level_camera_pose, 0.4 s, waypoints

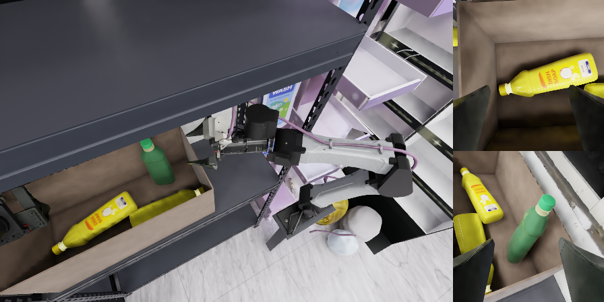R -96 473 316, -100 5 -5, -7 -37 93, 72. L -484 510 151, -36 58 73, 90 1 43, 87. Camera 800, 0 84 55, 100 0 0
R476618329400505495493463593072 L379628288464558573590501543087

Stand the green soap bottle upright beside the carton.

R456637340410542488482490598072
